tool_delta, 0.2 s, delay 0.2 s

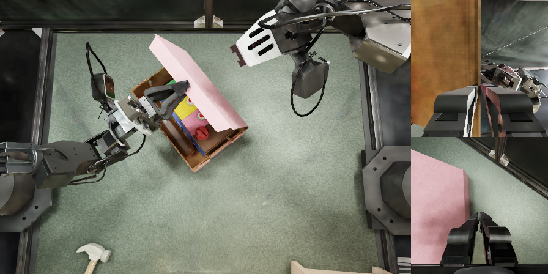R 77 502 264, -31 93 19, 80 15 58, 0. L -39 491 180, 78 -11 62, -9 -99 -7, 3. Camera 712, 0 98 18, 100 0 0

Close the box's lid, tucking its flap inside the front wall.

R500500500 L498505543488500500497
